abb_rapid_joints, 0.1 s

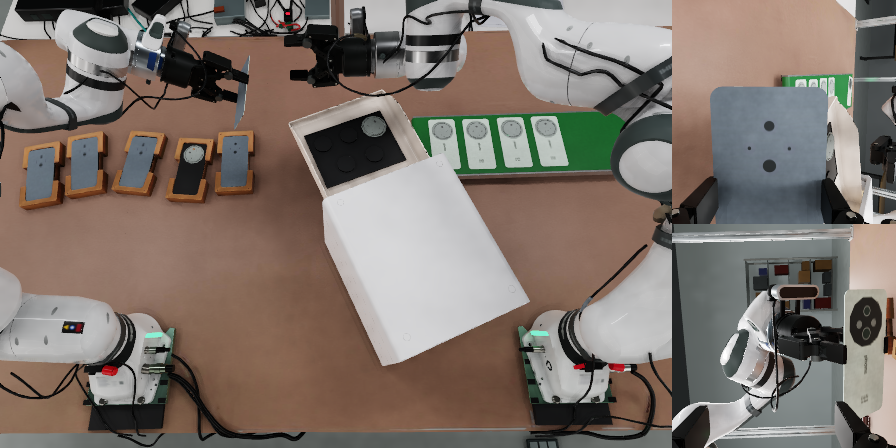R joints 10 32 36 -94 100 133 -42, 526 112 399, -1 100 0, -1 0 -100, 89. L joints -4 9 -7 -121 -69 117 33, 544 233 288, 0 -86 -50, -2 -50 86, 73. Camera -76 3 1047, 35 2 -94, -1 -100 -2
T_ROB_R: MoveAbsJ [9.7,32.0,35.8,-94.2,99.8,132.5,-41.9], vmax, fine, tool0;
T_ROB_R: g_MoveTo 88.9;
T_ROB_L: MoveAbsJ [-3.6,9.0,-7.3,-120.8,-69.2,116.6,33.0], vmax, fine, tool0;
T_ROB_L: g_MoveTo 73.3;

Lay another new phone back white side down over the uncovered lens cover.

T_ROB_R: g_MoveTo 89.4;
T_ROB_L: MoveAbsJ [-4.2,5.4,-6.1,-127.4,-51.1,126.3,26.6], vmax, fine, tool0;
T_ROB_L: g_MoveTo 62.5;
